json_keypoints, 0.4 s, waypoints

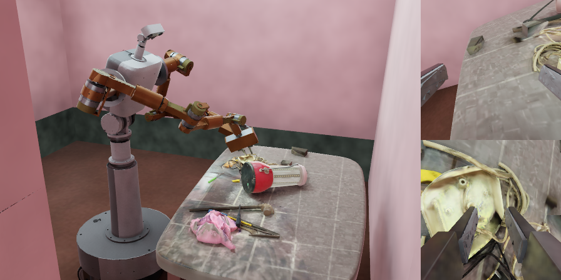R 483 257 72, 24 51 -83, 89 23 40, 23. L 425 445 117, 93 -2 -36, -13 -95 -29, 84. Camera 958 -1684 872, -32 88 -34, 94 34 0
{"right": {"points": [454.9, 196.7, 171.4, 464.1, 252.4, 63.3, 502.6, 262.4, 80.4]}, "left": {"points": [312.9, 447.0, 159.7, 418.1, 395.3, 101.9, 431.7, 493.8, 131.7]}}

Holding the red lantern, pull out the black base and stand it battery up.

{"right": {"points": [516.8, 122.3, 245.5, 523.2, 175.7, 136.1, 561.0, 187.3, 152.3]}, "left": {"points": [314.2, 447.4, 161.6, 419.5, 395.8, 103.8, 433.0, 494.3, 133.8]}}
